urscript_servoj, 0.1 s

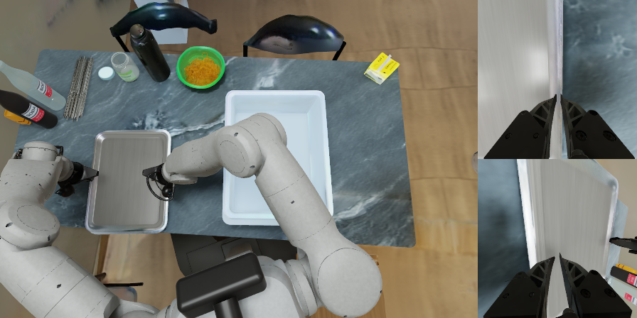R joints -167 102 122 -83 32 0 0, 397 184 31, 19 54 -82, 27 78 57, 15. L joints 167 61 -95 -55 61 -37 33, 479 412 35, 0 0 -100, 31 95 0, 11. Camera 141 -61 970, 23 -7 -97, -33 -94 -2
servoj([-2.9164, 1.7882, 2.1223, -1.4520, 0.5584, 0.0009, 0.0047]) # right
rq_move(209) # right
servoj([2.9199, 1.0626, -1.6568, -0.9583, 1.0692, -0.6392, 0.5694]) # left
rq_move(222) # left

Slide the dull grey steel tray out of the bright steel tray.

servoj([-2.8637, 1.7640, 2.1365, -1.5084, 0.5664, 0.0025, 0.0074]) # right
rq_move(205) # right
servoj([2.8990, 1.0591, -1.6426, -0.9498, 1.0887, -0.6494, 0.5940]) # left
rq_move(255) # left
